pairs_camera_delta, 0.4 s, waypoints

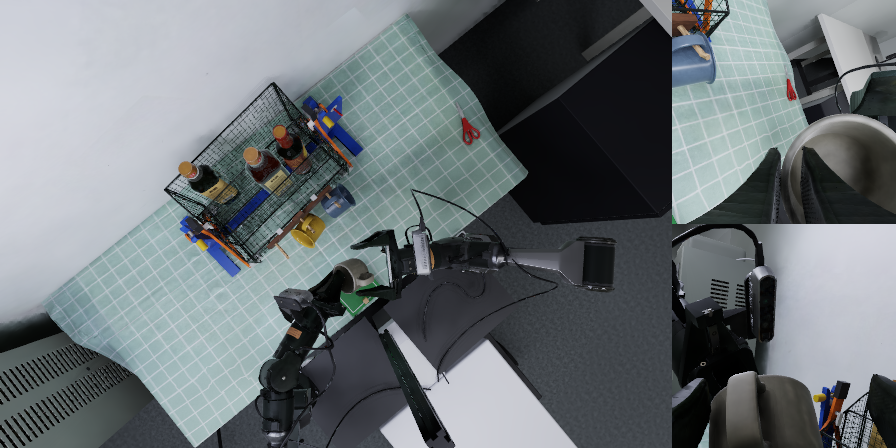R 49 92 745, -94 13 -30, -11 -99 -9, 87. L 0 112 784, 49 -75 44, 61 -7 -79, 9. Camera 1085, 0 -4 -100

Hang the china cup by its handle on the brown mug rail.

R: position x=+11 y=+3 z=+29 rotation rx=+10.8 ry=+4.1 rz=+1.6 grip=+1 | L: position x=+2 y=+0 z=-2 rotation rx=-2.1 ry=+4.7 rz=-1.7 grip=-9
